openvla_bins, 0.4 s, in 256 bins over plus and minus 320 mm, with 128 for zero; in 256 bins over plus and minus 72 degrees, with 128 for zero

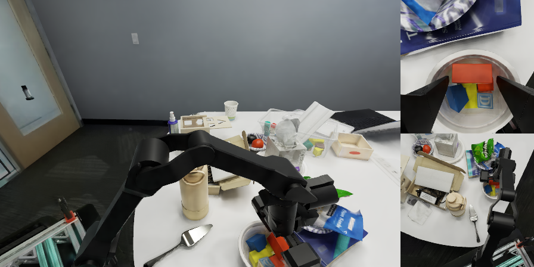R 207 286 481, 19 83 53, 24 48 -84, 73. Camera 573, -4 -85 -52

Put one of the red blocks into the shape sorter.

129 131 130 128 128 128 214
